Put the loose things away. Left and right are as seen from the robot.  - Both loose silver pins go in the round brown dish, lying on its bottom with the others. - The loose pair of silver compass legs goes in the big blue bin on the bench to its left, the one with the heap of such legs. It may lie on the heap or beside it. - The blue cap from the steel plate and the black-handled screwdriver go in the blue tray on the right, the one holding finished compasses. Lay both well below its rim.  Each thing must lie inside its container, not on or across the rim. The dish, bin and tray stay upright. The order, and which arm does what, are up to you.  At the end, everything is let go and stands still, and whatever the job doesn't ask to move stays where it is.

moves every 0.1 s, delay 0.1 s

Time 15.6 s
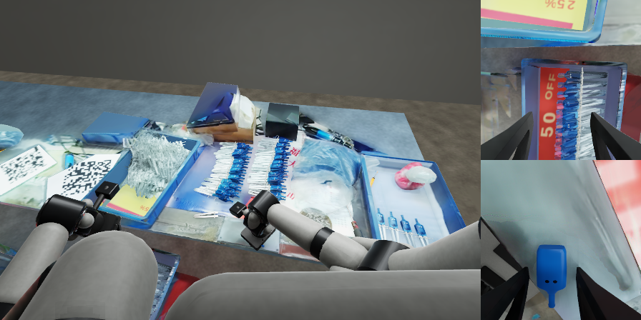C546 R505684336490599509568500573042e555594280 L402649331494594534597513479050e422584237

R499499500500500500460
R499499500500500501476
R499499500500500500476
R500500500500500500476
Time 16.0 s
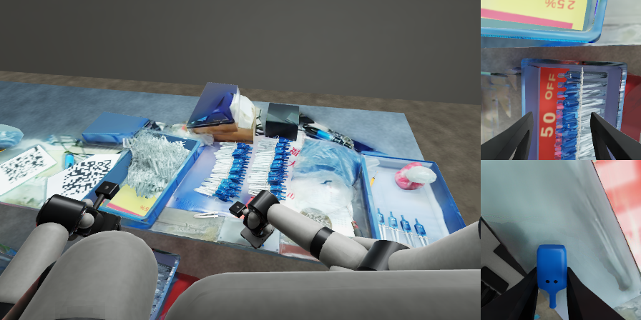C546 R505684336490599509568500573025e555594280 L402649331494594534597513479050e422584237

R500490499
R500479499
R501470501
R502467500
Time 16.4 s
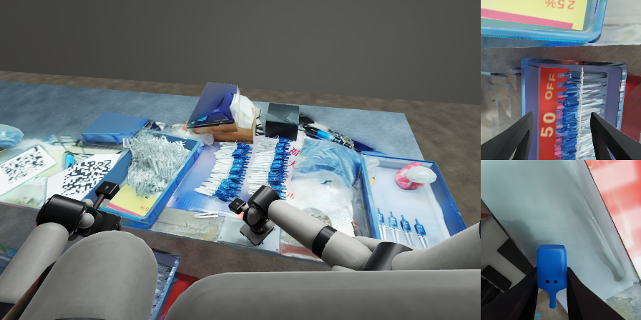C546 R505678336489599509569501572025e557595279 L402649331494594534597513479050e422584237

R503480500
R503494501
R504502499
R503501499
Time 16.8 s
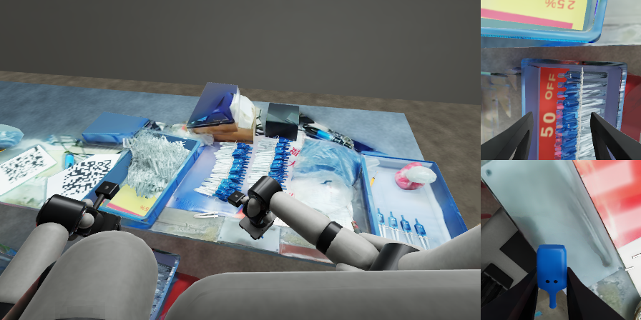C546 R505671337489599509569501573025e559595279 L402649331494594534597513479050e422584237

R502501499
R502501498
R501501499
hold
hold
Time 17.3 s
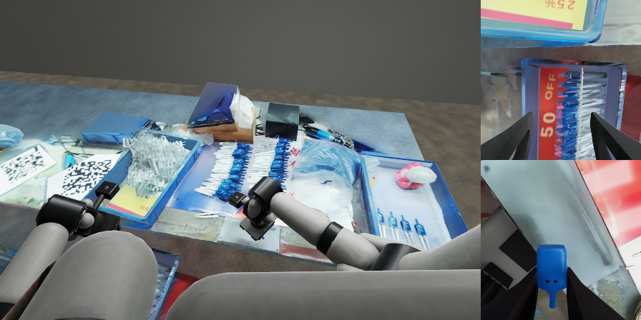C546 R505671336490599509569501573025e559595279 L402649331494594534597513479050e422584237

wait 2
B505498497
B508494494
B512491491
B514489490
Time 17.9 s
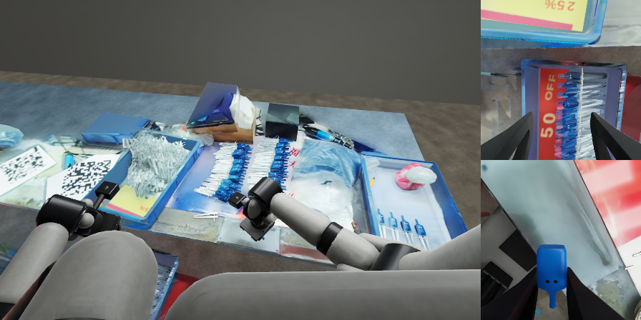C546 R506678338490599509569501572025e560601281 L403656333495594534597513479050e422590239

B514488489
B514487489
B514487489
B514487489
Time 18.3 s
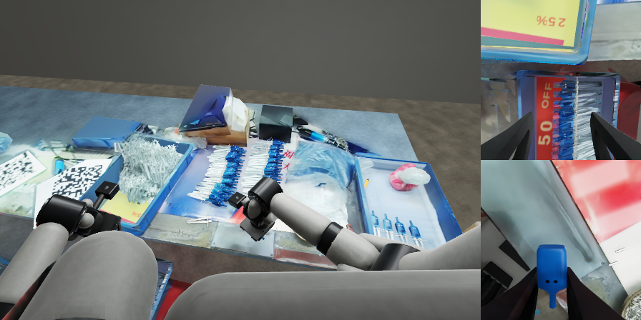C546 R508678336490599509568501573025e562601279 L405655330494594534597513480050e425590236

B514487488
B514487488
B514487488
B514487489
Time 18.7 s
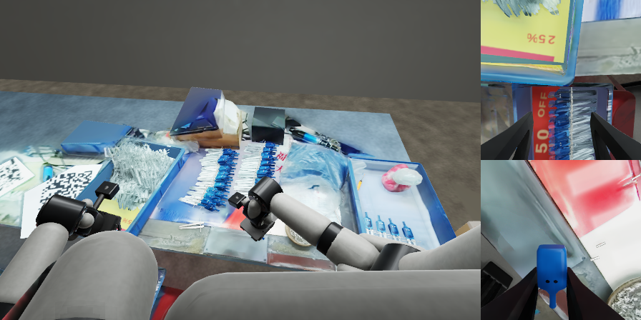C546 R505675337490599509568501573025e559598280 L401652332494594534597513479050e422587238

B514488489
B514488489
B515491492
B517493496
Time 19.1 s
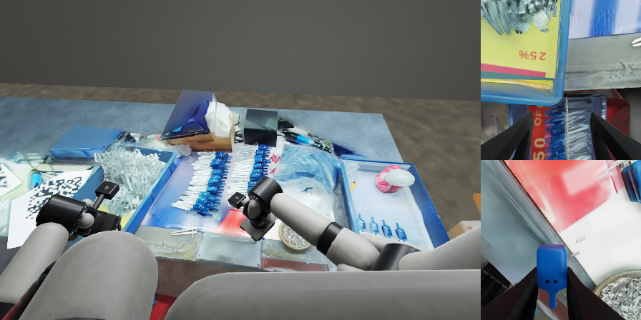C547 R505675337490599509569501573025e559598279 L402652332495594534597513479050e421587237

B518496498
B519498499
B519499500
B519499500
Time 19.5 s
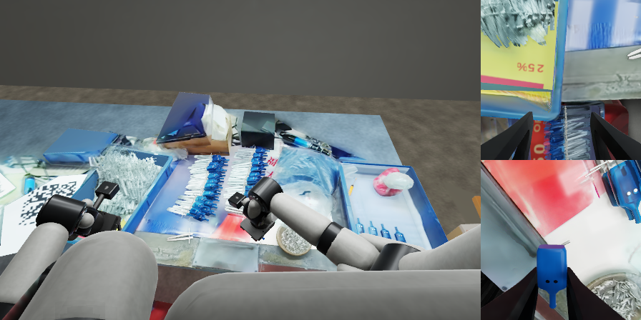C546 R503676337490599509568501573025e558599280 L400653332494594534597513480050e420588237

B519499500
B519498500
B519498500
B519498500
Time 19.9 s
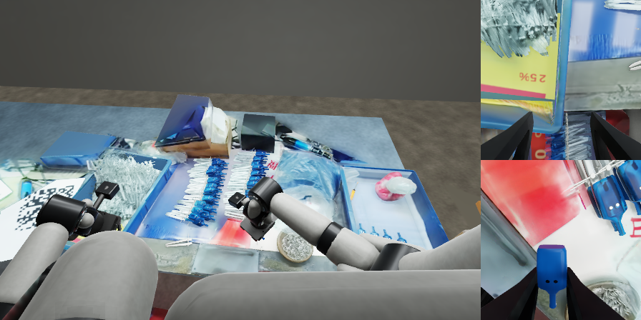C547 R508678335490599509569501572025e561601278 L405656331495594534597513478050e424590236

B519499500
B519499500
B519499500
B519499500
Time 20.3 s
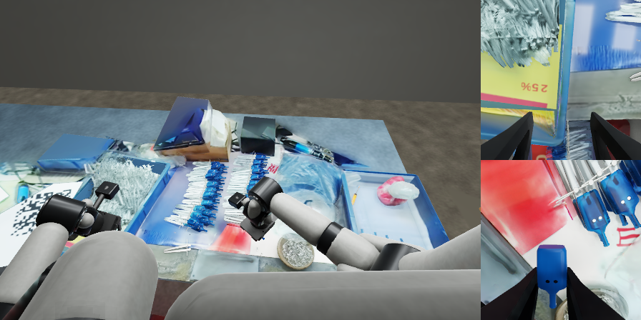C546 R506672334490599509568501573025e560595277 L403650328494594534597513479050e423584234

B519499500
B519498500
B514499500
B509499500
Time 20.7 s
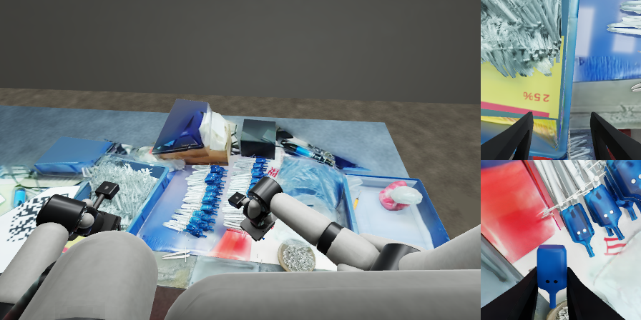C546 R504673337490599509569501572025e558596279 L401650333495594534597513479050e420585238

hold
hold
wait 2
R513496502
R526493504502500501490
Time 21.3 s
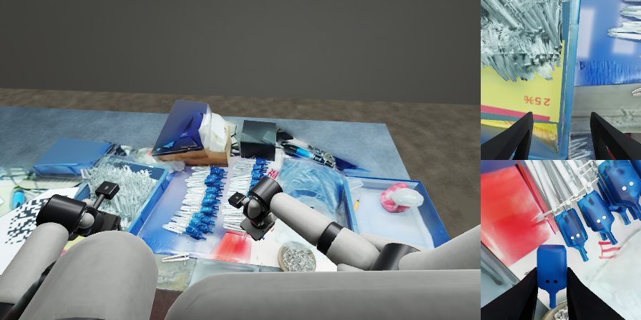C547 R505675333490599509568500573025e560598276 L401653327494594534597513480050e421587233

R546489508504500501490
R556489507504500501490
R565487511504501501490
R565485512505500501490
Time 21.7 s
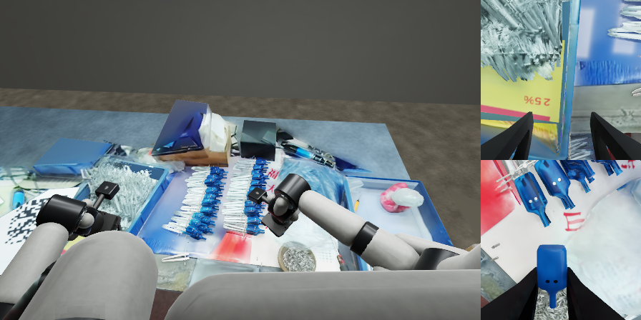C547 R522671335489598514568498573025e575596273 L401653327494594534597513480050e421587233

R565486512505500501490
R565488511505500502490e550470490
R565490510505500499490e543469491
R568490511505500495490
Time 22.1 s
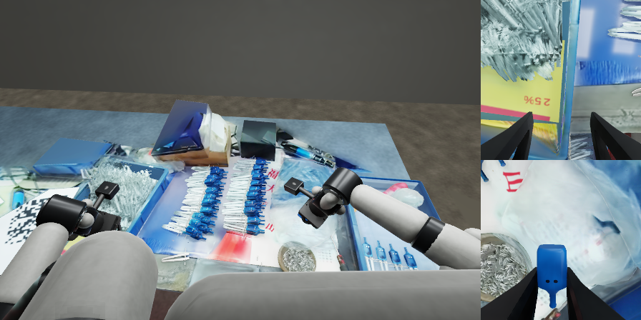C547 R547666340487597520569494573025e594587269 L401653327494594534597513480050e421587233

R565491512504500493490
R564492512504501492490
R564494513504501491490
R568497512504501490490
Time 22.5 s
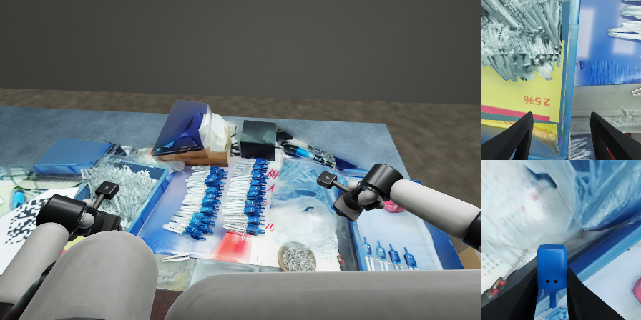C547 R573662345497596527568483571025e605578266 L401653327494594534597513480050e421587233

R561505512504501491490
R554512513504501491490
R535526512502500496490
R521535513
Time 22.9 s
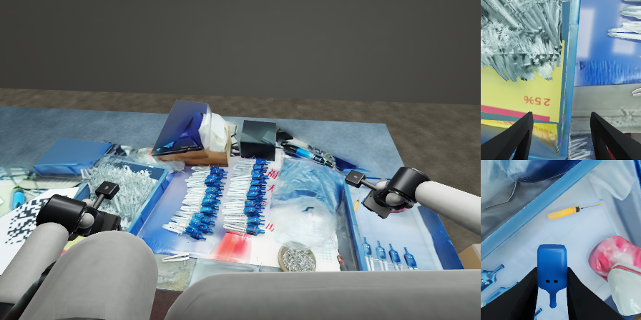C547 R598666350511594531566469568025e607575266 L401653327494594534597513480050e421587233

R503538513
R495537513
R492529512
R492521510
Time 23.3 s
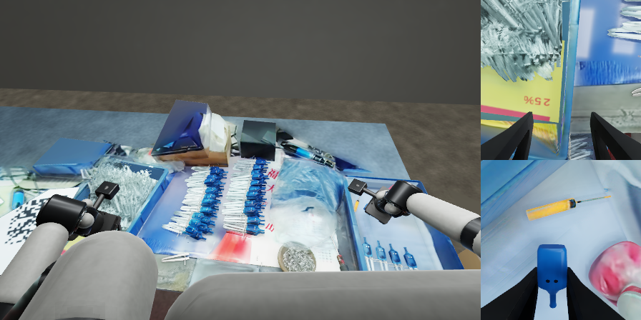C547 R604681353512594531566469568025e600582270 L401653327494594534597513480050e421587233

R493511507
R494506505
R495503504501499501514
R497501502500499501511
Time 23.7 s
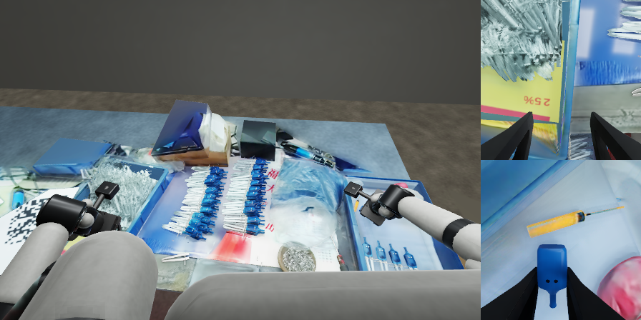C547 R603686355511594532566469568025e595585273 L401653327494594534597513480050e421587233

R497500502500499501510
R497500502
R496499502
R496499503
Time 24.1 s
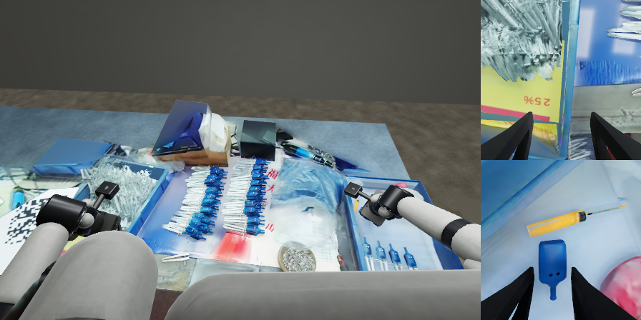C547 R603687355511594532566469568034e594585273 L401653327494594534597513480050e421587233

R498499502
R498499502
hold
hold
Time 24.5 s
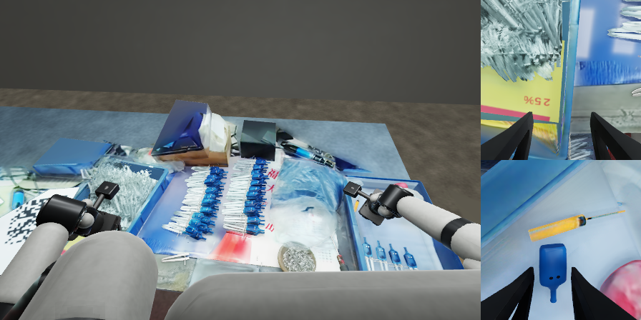C547 R602686356510594532566470569034e595584273 L401653327494594534597513480050e421587233

R499486497
R497473494
R499454485
R501446475
R498458475496489496500
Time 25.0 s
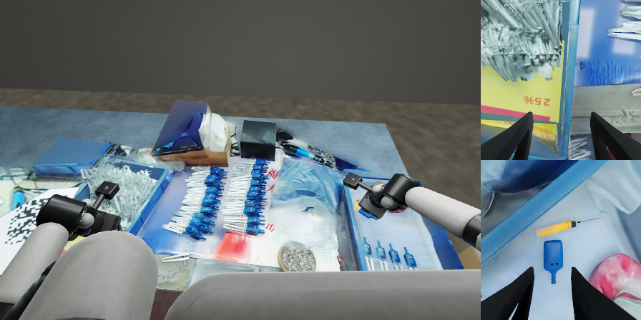C547 R598671355507594534567470568034e603578269 L401653327494594534597513480050e421587233

R495478474491477495500
R492490475487469495500
R492489484488466494500
R490488491490465495500
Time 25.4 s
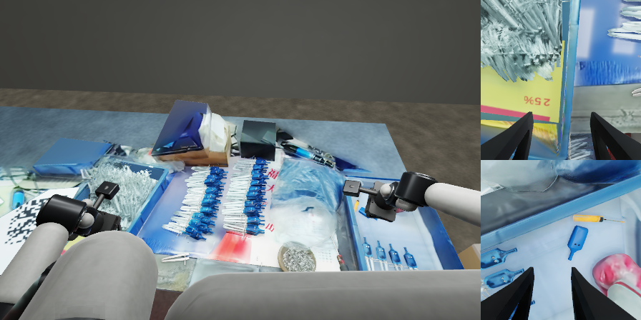C547 R592664344503597522537478590034e611565267 L401653327494594534597513480050e421587233

R488492488489465495500
R487497483488465495500
R487499482488465495500
R487499483488465495500
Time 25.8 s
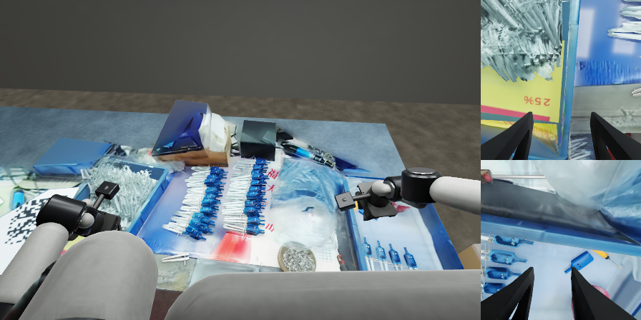C547 R585661339500600507484493598034e612557269 L401653327494594534597513480050e421587233

R485500483488466496500
R480500484488465496500
R480500484488465496500
R480500484488465496500
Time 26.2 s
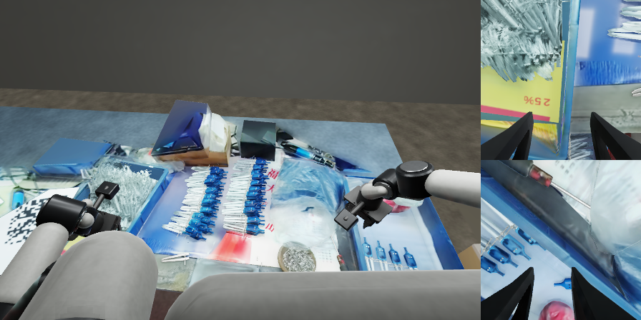C547 R579661332508599492437511577034e610556273 L401653327494594534597513480050e421587233

R480500485488465496500
R480501485488464497500
R480502486488464497500
R483505487488465496500
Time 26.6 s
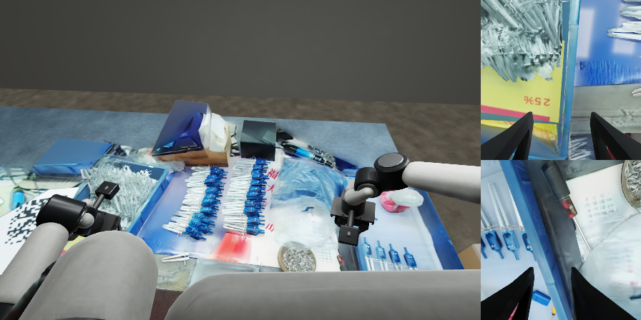C547 R571661325521596482409526532034e604558280 L401653327494594534597513480050e421587233

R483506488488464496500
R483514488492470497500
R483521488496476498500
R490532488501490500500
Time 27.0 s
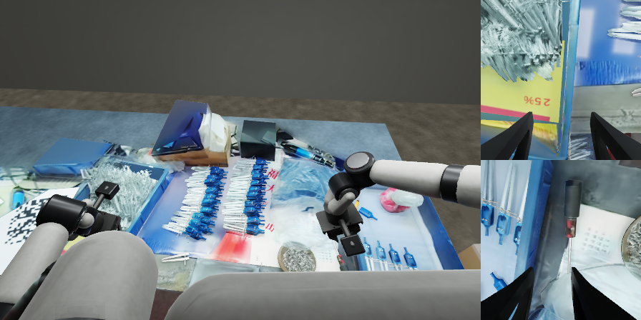C547 R566664322536592484407534485034e596563286 L401653327494594534597513480050e421587233

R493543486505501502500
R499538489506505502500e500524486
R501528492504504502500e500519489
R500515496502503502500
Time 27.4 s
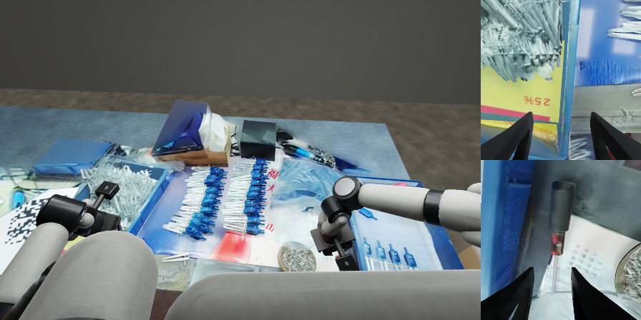C547 R564678318536593490408534482034e593571283 L401653327494594534597513480050e421587233

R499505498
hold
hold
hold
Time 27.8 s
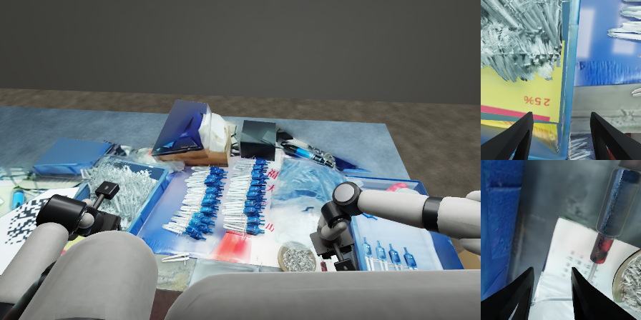C547 R564680317536593491407534484034e593573282 L401653327494594534597513480050e421587233

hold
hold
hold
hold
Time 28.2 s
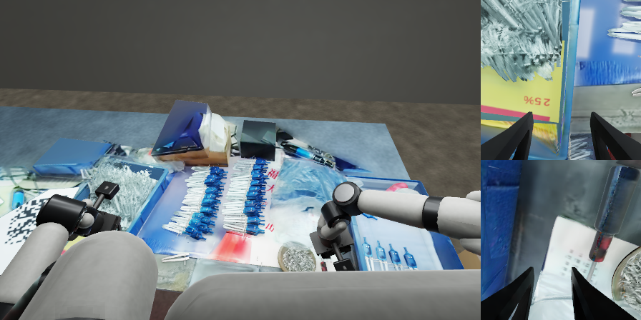C547 R564680317535593491407533484034e594573282 L401653327494594534597513480050e421587233

hold
R497500497501502506500
R494501494503505513500
R495502489505507521495
R495503483505509526495
R498504482504509523495
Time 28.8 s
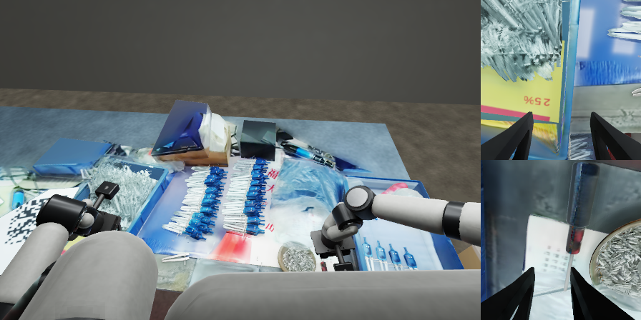C547 R559680316510599495401509494031e599571277 L401653327494594534597513480050e421587233

R499504484503507519500
R497502489503505514500
R498501492502504510500
R500501495501502505500
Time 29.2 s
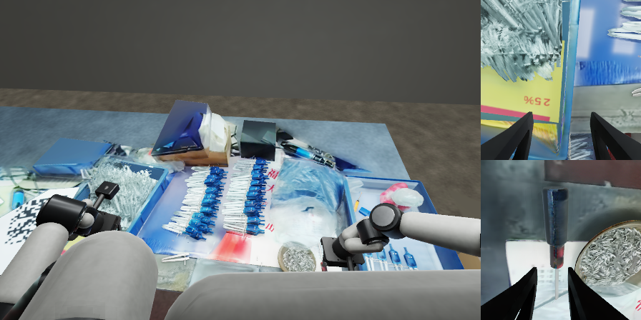C547 R557681311483599500401483503028e606569270 L401653327494594534597513480050e421587233

R502500497
hold
hold
hold
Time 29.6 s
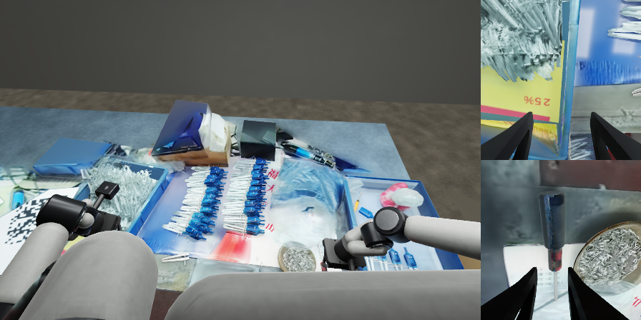C547 R557681310480598501402480504028e607569269 L401653327494594534597513480050e421587233

hold
R500503499500499499500
R499506498
R498507498499499500500
R497508498499498500500
R496507499
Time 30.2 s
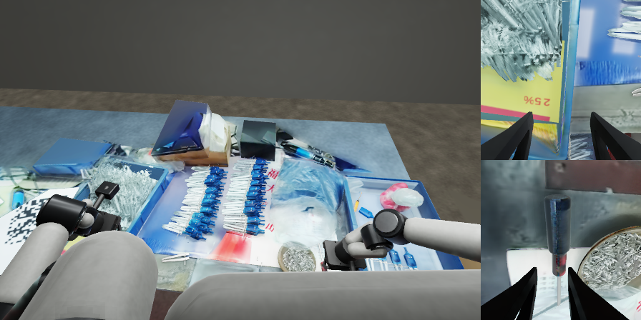C547 R558683310481598501402481503028e606570269 L401653327494594534597513480050e421587233

R495506497
R496507496
R496508498
R496507499
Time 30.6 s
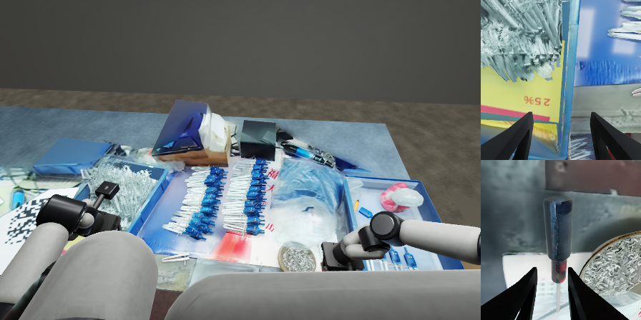C547 R557686310482598501402482502028e605572269 L401653327494594534597513480050e421587233

R495506499
R496507498
R496507498
R496505498
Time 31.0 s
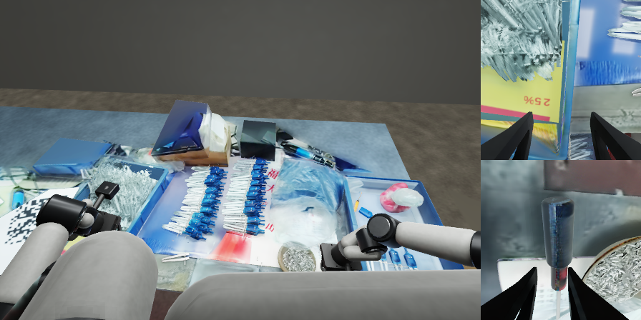C547 R556688310482598501402482502028e604574269 L401653327494594534597513480050e421587233

R496504498
R497504498
R497504498
R500500500500500500500
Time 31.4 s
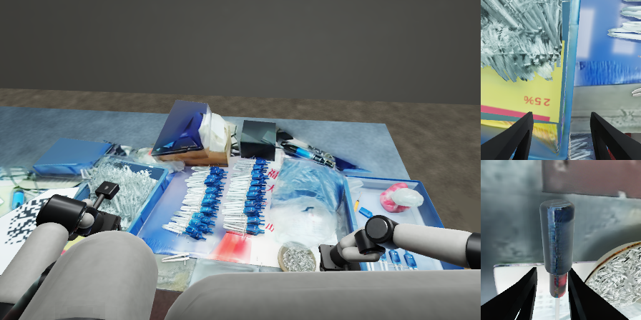C547 R556690310481598501402481502028e603575269 L401653327494594534597513480050e421587233

hold
hold
hold
R499501499500500500472
R499501499500500500472
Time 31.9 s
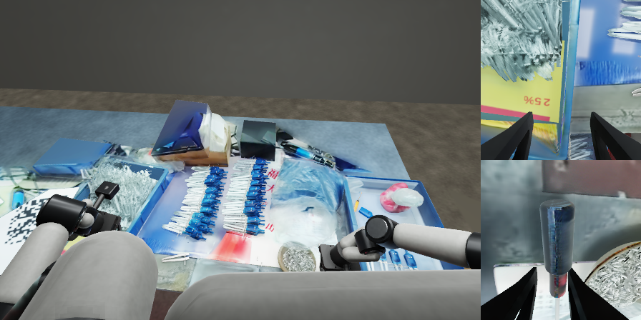C547 R556690310481598501402481502022e603575269 L401653327494594534597513480050e421587233

R499501499499500500486
R500500500500500500486
R500499501500500500486
R500497497497500500490
R500494494494500500490
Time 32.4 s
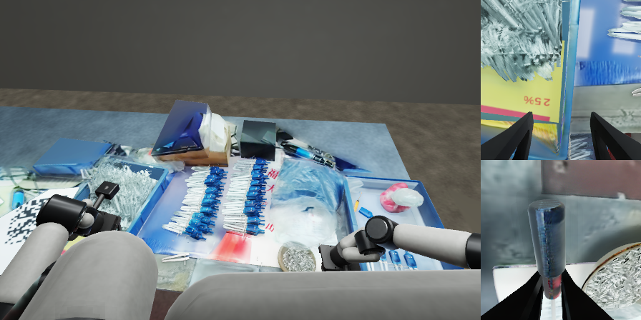C547 R556690310481598501402481503015e603575269 L401653327494594534597513480050e421587233

R499492482493500500490
R500492476494499500490
R502489475496499499490
R504487475498500497490
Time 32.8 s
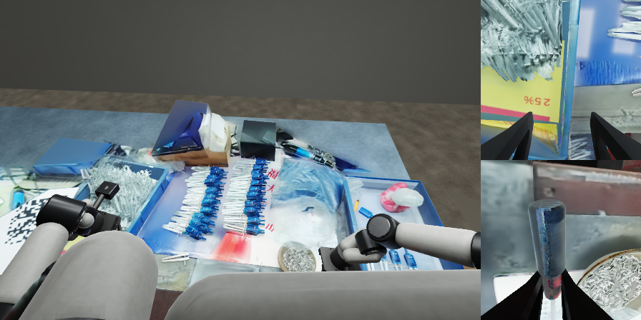C547 R555687304480598494402480504015e605573269 L401653327494594534597513480050e421587233

R503475486500500495490
R504466495501500494490
R505460505502500493490
R506461508502500492490
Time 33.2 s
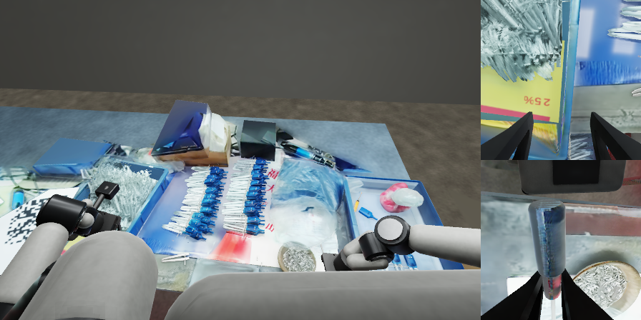C547 R554676298486599493401486503015e610565266 L401653327494594534597513480050e421587233

R504477505501500495490
R503492502
R504500499
R503500497
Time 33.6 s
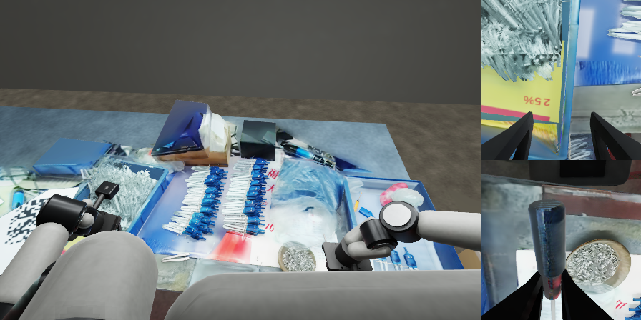C547 R555668301491599495400491502015e612559267 L401653327494594534597513480050e421587233

R502500498
R502500498
R501500498
hold
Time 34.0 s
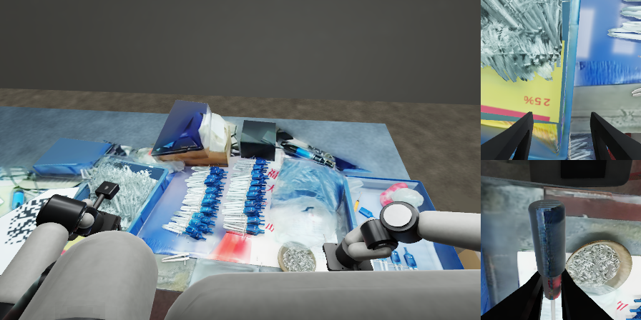C547 R555668300491599495400491502015e612559267 L401653327494594534597513480050e421587233

hold
hold
hold
R507496505500507500490
R513491509501515500490
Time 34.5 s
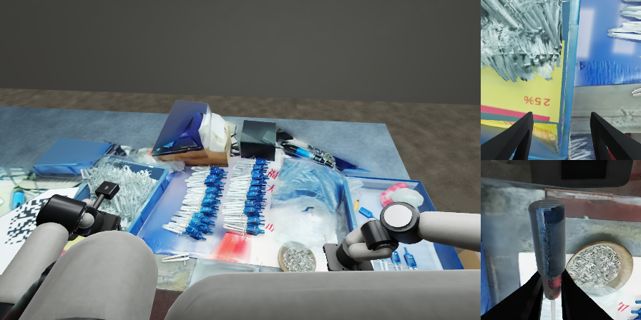C547 R556668300491599494400491504015e612558266 L401653327494594534597513480050e421587233

R524486516502524500490
R528483522502531501490
R534485527503534501490
R535489526504534502490
